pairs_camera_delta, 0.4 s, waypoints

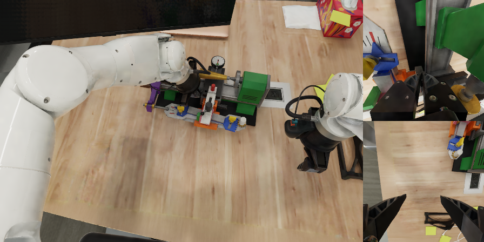R 306 77 634, 0 47 89, 14 -88 46, 79. L 61 -90 848, 42 28 87, 21 -96 20, 0. Camera 802, 0 -47 -88

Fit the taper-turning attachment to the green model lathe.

R: position x=+0 y=-1 z=+0 rotation rx=+0.0 ry=-0.6 rz=+0.4 grip=-1 | L: position x=+18 y=+4 z=-5 rotation rx=-0.6 ry=+0.3 rz=+0.3
